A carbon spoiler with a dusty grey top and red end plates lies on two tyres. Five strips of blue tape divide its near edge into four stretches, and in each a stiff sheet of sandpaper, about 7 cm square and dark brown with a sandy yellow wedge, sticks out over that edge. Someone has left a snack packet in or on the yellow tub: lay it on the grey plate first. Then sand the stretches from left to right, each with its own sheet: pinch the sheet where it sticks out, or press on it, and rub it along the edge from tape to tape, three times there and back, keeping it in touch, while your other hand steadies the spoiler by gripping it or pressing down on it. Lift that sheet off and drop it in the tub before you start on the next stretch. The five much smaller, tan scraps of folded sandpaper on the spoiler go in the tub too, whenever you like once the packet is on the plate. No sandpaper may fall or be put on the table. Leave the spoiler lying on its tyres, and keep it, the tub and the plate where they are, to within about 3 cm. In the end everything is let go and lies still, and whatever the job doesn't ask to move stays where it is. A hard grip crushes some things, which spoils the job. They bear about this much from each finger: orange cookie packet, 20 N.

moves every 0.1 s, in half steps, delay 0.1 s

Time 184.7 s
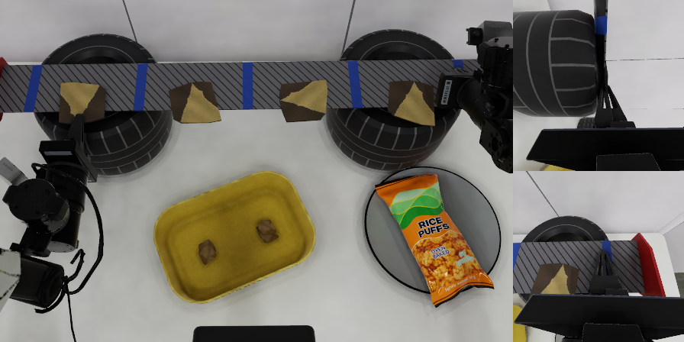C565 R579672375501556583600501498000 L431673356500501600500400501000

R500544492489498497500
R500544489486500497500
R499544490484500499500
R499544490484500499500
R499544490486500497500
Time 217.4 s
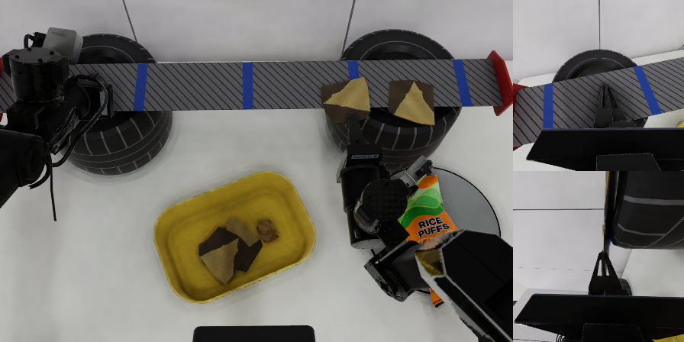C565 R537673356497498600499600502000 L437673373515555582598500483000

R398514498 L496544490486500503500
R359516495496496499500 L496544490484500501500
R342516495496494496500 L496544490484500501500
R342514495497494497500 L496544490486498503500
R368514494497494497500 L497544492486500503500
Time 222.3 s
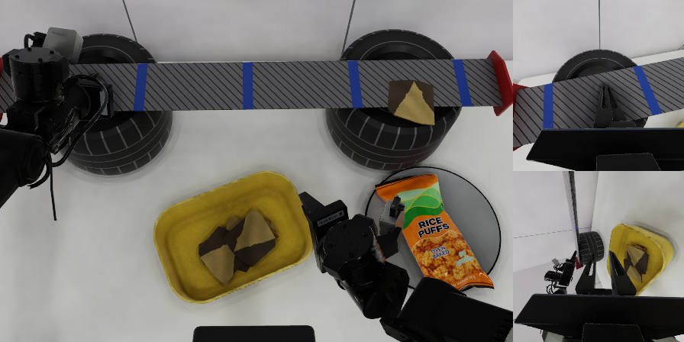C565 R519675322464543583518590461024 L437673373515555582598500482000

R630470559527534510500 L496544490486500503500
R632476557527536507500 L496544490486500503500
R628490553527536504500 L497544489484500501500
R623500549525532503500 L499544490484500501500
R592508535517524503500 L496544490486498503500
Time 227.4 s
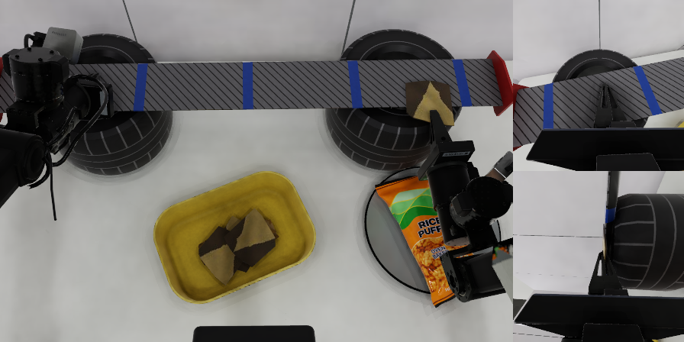C565 R571673357494497600500600503000 L437673373515555582598500483000

R531516500494506500500 L496544490486500500500
R465516499494506500500 L496544490486500503500
R393516498494498500500 L496544490486500503500
R353516498494494500500 L496544490486498503500
R336516498494492500500 L496544490486498503500
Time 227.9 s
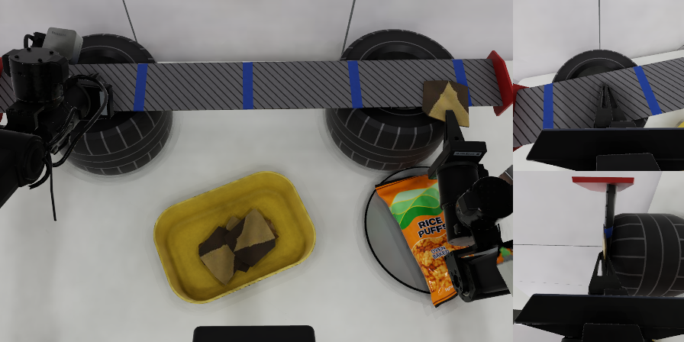C565 R570673357503497600500600503000 L437673373515555582598500482000

R336516498494490497500 L499544490484500501500
R361516498494490497500 L497544489484500501500
R388518496496492499500 L499542490486500503500
R469516497497494497500 L497542492486500503500
R535516498496496496500 L499542490486500503500
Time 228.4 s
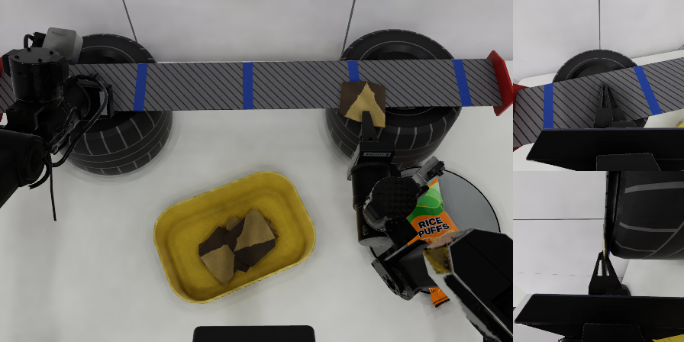C565 R540673356500497600499600503000 L437673373515555582598500482000

R605516502494502497500 L497542492486498503500
R646516504494506497500 L499542490487500501500
R663516503494508497500 L496542490486500503500
R664516502496508499500 L497542492486500503500
R640516501494510500500 L499542490486500503500
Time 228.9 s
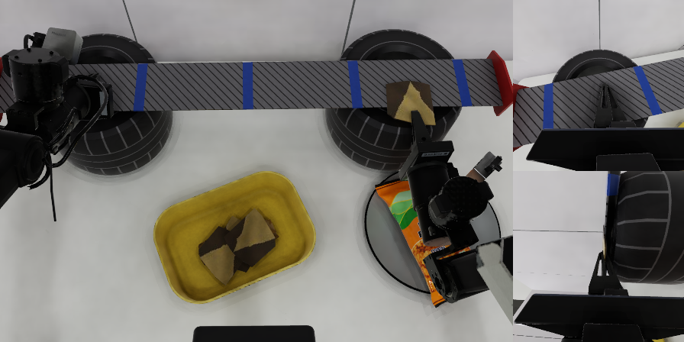C565 R564673356493497600500600503000 L437673373515555582598500482000

R616516499494510500500 L499542490484500501500
R531516500494506500500 L497542492486500503500
R465516499494506500500 L497542492486500503500
R393516498 L499542490487500501500
R354516499494494500500 L499542490487500501500
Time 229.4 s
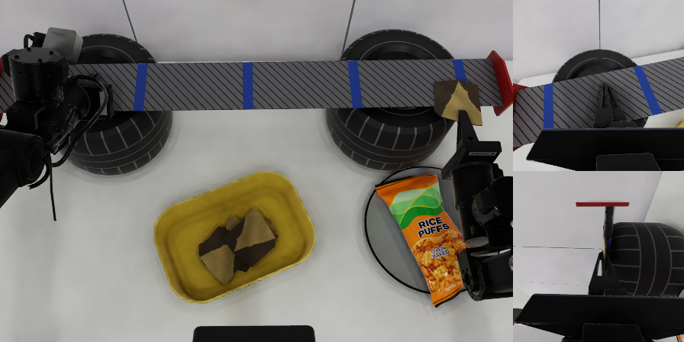C565 R576673357502497600500600503000 L437673373515555582598500482000

R336516498494492500500 L497542492486498503500
R335516497496490499500 L497542492486498503500
R360516496496490499500 L497542492486500503500
R390516498494492497500 L497542492486500503500
R470516499494496497500 L497542492484500501500
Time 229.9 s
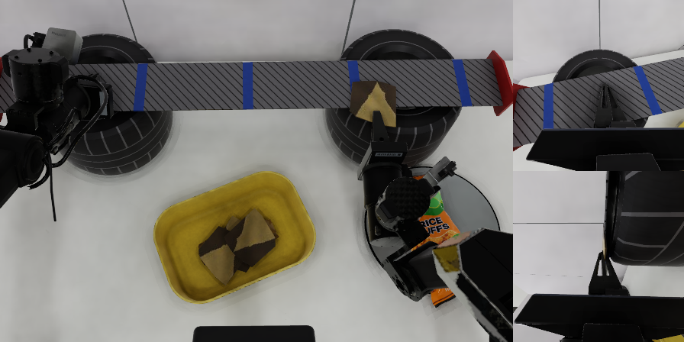C565 R544673356501497600499600503000 L437673373515555582598500482000

R537516500497496497500 L497542492484500501500
R603516501 L497542492487498501500
R646516504494506497500 L497542492487498501500
R663516503494508497500 L499542490486500503500
R664516502496510499500 L499542490486500503500
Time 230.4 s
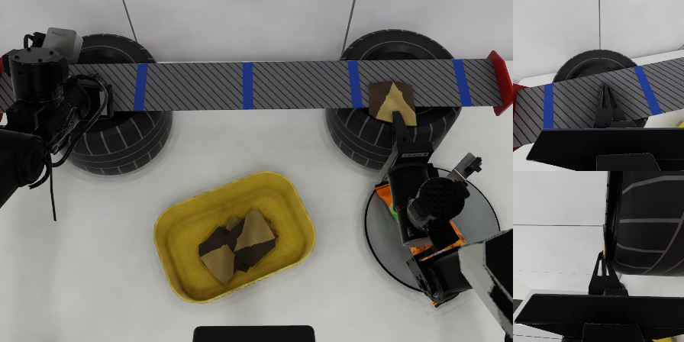C565 R557673356494497600500600503000 L437673373515555582598500482000

R640516501494510500500 L497542492486500503500
R613516499494508500500 L497542492486500503500
R533516498494506500500 L497542492487500501500
R467516499494508500500 L499542490487500501500
R398516498494498500500 L499542490486500503500
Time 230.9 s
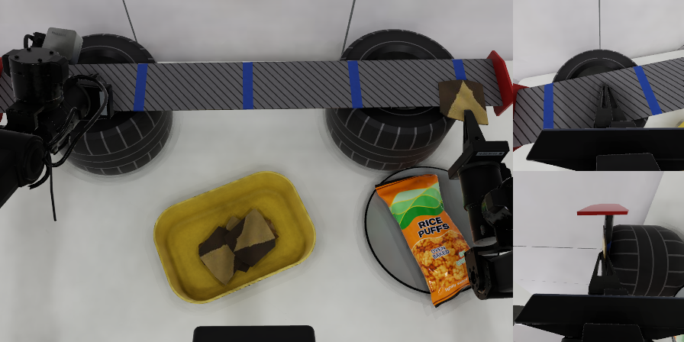C565 R580673357501497600500600503000 L437673373515555582598500482000

R359516498494492500500 L497542492486500503500
R344516498494492500500 L497542492484500501500
R342516498494492497500 L499542490486500503500
R364516498494492497500 L497542492486498503500
R390516498496492499500 L499542490487500501500
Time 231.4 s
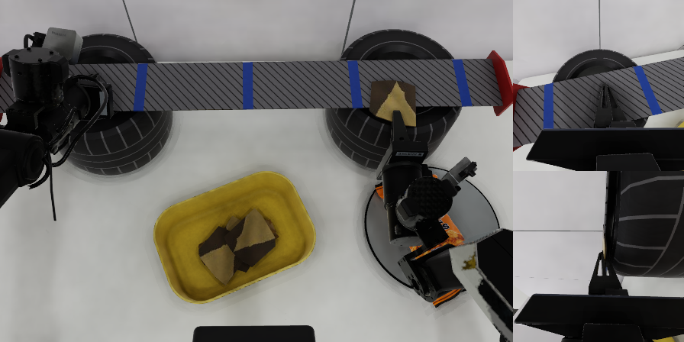C565 R550673356502497600499600503000 L437673373515555582598500482000

R439516499496494499500 L497542492487500501500
R473516499494494497500 L497542492486500503500
R493496499494498497500 L497542492486498503500
R493474496 L499542490484500501500
R493462490 L497542492486500503500
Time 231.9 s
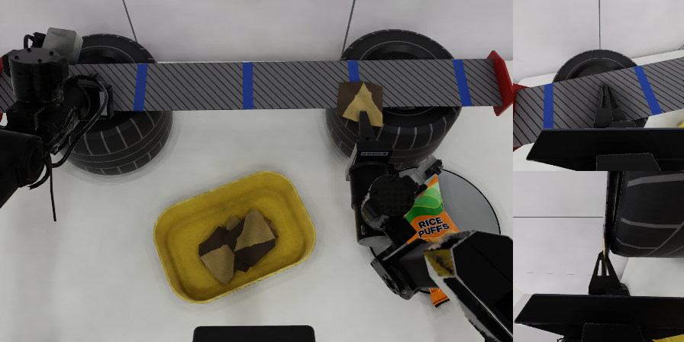C565 R540673356500500600501600500000 L437673373515555582598500482000

R496456484 L497542492486500503500
R497470489 L499542490487500501500
R497488494 L499542490487500501500
L497542492486498503500
L497542492486498503500
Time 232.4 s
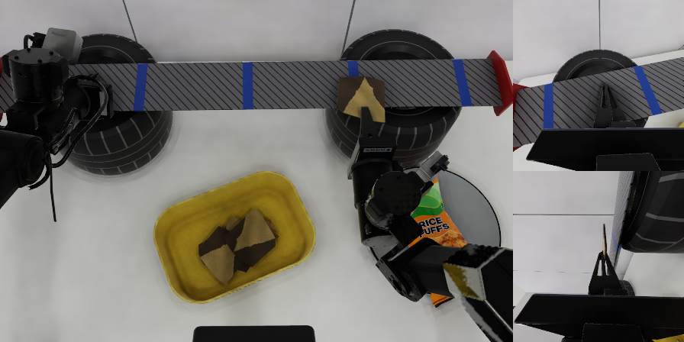C565 R540666354499500600500600500000 L437673373515555583598500482000

L499542490486500503500
L497542492486500503500
L497542492484500501500
L497542492484500501500
L497542492487498501500
L497542492487498501500
L499542490486500503500
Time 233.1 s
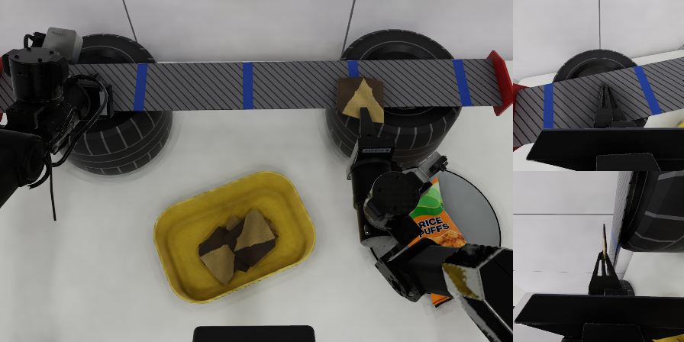C565 R539667354499500600500600500000 L437673373515555582598500482000

R494498483 L497524489486500503500
R487498468 L497504486486500503500
R467498434497494500500 L493468462487500501500
R451496410494488500500 L490432442494500500500
R425504400482474499500 L485410415501500499540
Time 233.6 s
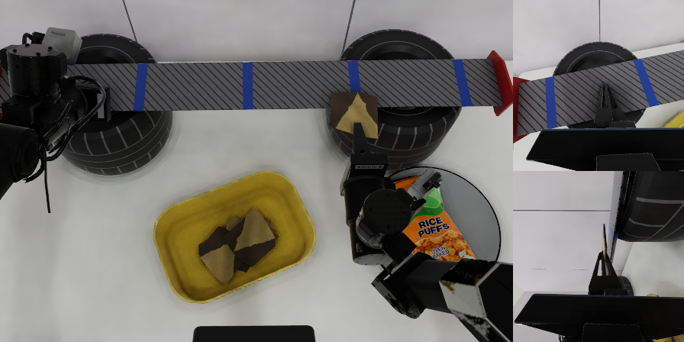C565 R535667345498503600501600497000 L436673368514563576598500483000

R409512404470464496500 L483392404511500497540
R396516417466458495500 L485398421517500497540
R388518428465456493500 L490418442517500497540
R387532438465456487500 L496446470514500497540
R388544443465454485500 L499462490513500499537
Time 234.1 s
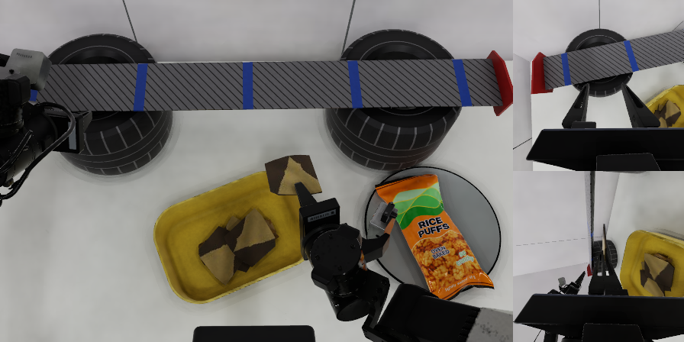C565 R512673324468531590511595471000 L433661350513565575598500483066

R408562454466458483500 L500468500511500497521
R429574464470462482500 L501468501511500497508
R459572479479474485500 L501468504511500497500
R479564487487484487500 L501470504511500497500
R491542494494492494500 L500476503510500499500
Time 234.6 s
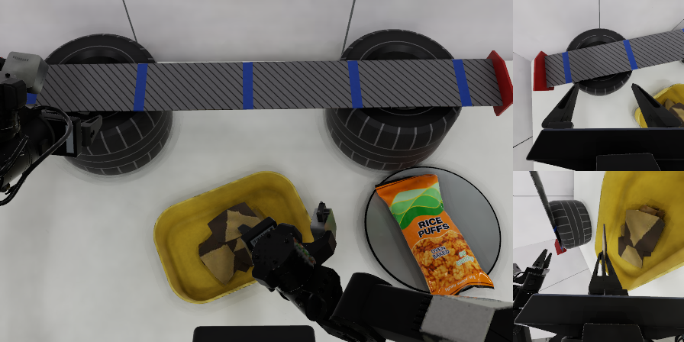C565 R493689314450557565535582455000 L433660349513564575598500483095

R497526497 L500482500506500500500
R499508499500498500532 L500490500
R500498500500498500532
R499492501500498500522
R500490500
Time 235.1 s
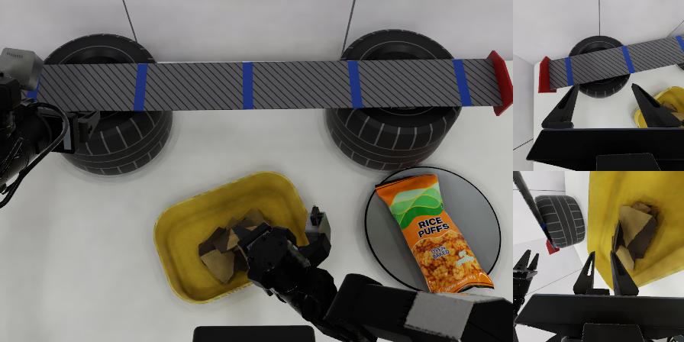C565 R493694314449559563537581454030 L433657350514562578598500483095

R506474494
R513460490
R540426483
R565404474
R590404477503500503540
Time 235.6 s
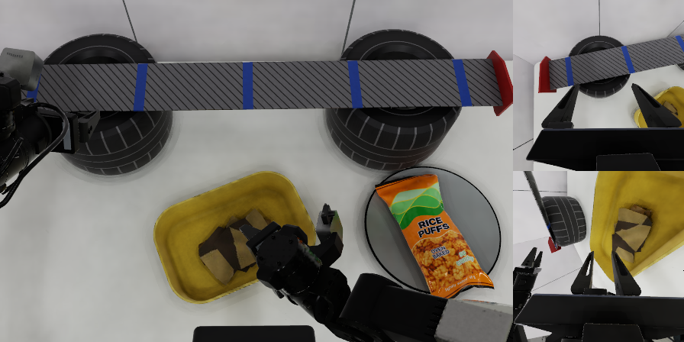C565 R498685311450561562539580454032 L433657350514562578598500483095

R607416485501500504540
R590446491500502503540
R566464495501502501531
R533486498500500500518
R516496501500502500506
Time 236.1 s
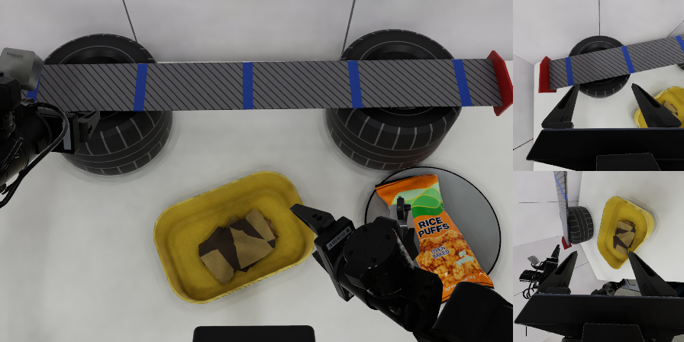C565 R517670307448559562537581455093 L433657350514562578598500483095

R504502501
hold
hold
hold
hold
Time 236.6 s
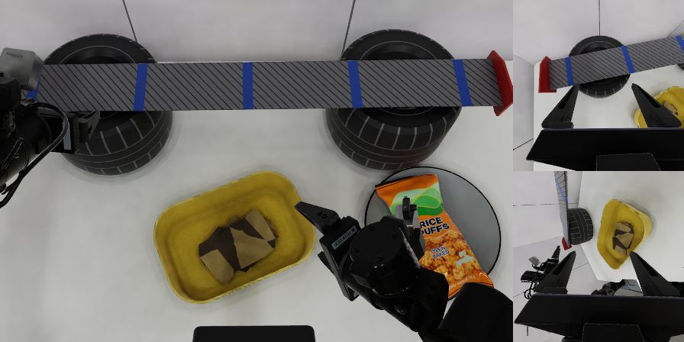C565 R518670307449559563537581455096 L433657350514562578598500483095

hold
hold
hold
hold
hold
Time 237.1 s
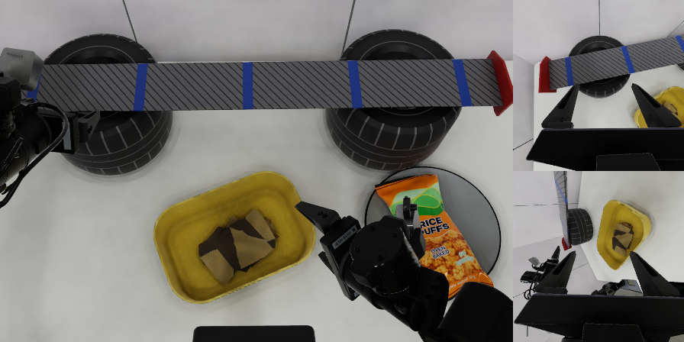C565 R518670307449559563537581454096 L433657350514562578598500483095

hold
hold
hold
hold
hold
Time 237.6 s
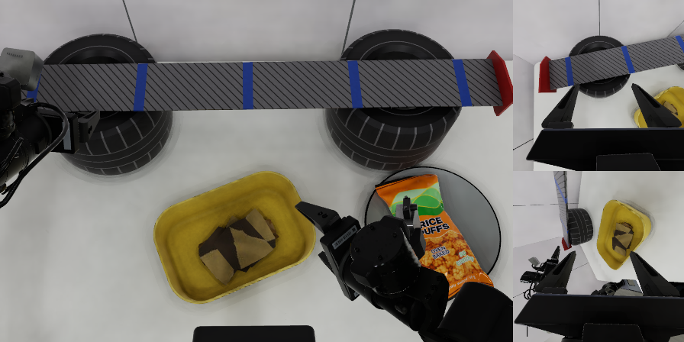C565 R518670307449559563538581454096 L433657350514562578598500483095

done
